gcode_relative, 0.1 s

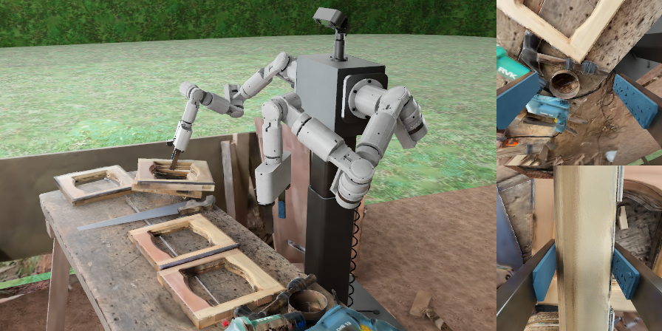R 506 -470 123, 36 -3 -93, -17 -99 -4, 45. L 406 421 250, -6 -2 -100, -70 -71 6, 82. Camera 944 1679 913, -32 -88 -34, -94 34 0

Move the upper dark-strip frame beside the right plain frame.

T1 G91 G1 X-4.2 Y-23.1 Z-0.1 A0.2 B-0.8 C-1.1 S0.0
T2 G91 G1 X2.6 Y-18.5 Z-17.5 A-2.3 B-1.9 C-4.9 S80.8
